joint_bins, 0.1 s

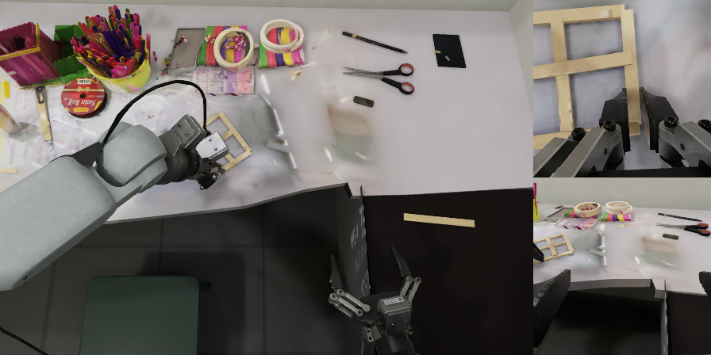R joints -101 77 33 126 11 -10 -5, 421 -199 153, 95 16 -27, 17 -99 0, 100. L joints -9 -61 65 -68 -63 41 17, 610 51 13, 23 -34 -91, -81 -58 1, 10. Camera 322 -13 854, 31 -4 -95, -1 -100 4

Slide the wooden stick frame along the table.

128 128 128 128 128 128 128 255 127 126 130 127 111 129 108 0
